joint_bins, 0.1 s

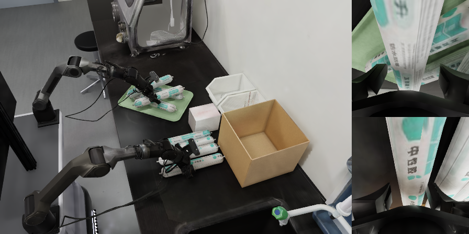R joints 7 144 -121 7 40 5, 612 -219 33, 55 12 -83, -1 99 14, 52. L joints -12 131 -106 19 42 -33, 566 240 69, 52 11 -85, -18 98 2, 75. Camera 336 -886 1039, 21 68 -70, 96 -29 0

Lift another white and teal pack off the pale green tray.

122 130 126 150 131 114 154 128 129 128 128 127 128 205
